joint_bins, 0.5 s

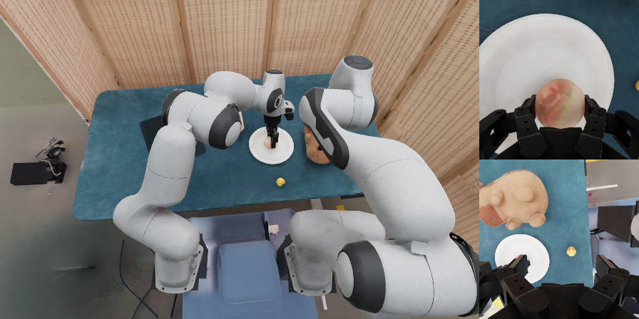R joints -1 -41 0 -153 1 112 45, 329 -253 307, 0 2 -100, -100 2 0, 85. L joints -26 40 -8 -97 -10 120 8, 480 -122 42, -36 -6 -93, -92 -17 36, 54. Camera -193 20 1086, 48 0 -88, 2 -100 1

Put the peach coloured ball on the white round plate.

128 128 128 128 128 128 128 255 128 129 128 129 129 128 128 255
